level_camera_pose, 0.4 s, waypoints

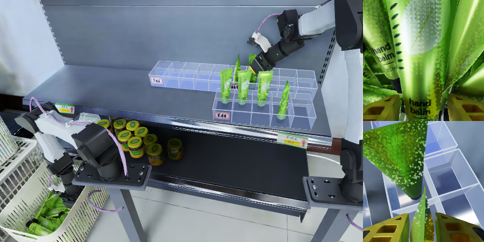R 229 471 854, -61 69 40, 56 1 83, 19. L -521 948 624, -2 99 -16, 28 16 95, 40. Camera 1016, -5 64 77, 100 8 0
R557618464439569540556501583019 L370737406498599484528516595040

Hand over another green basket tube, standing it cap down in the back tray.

R558619463439569540556501583000 L369737406497599485528516595039
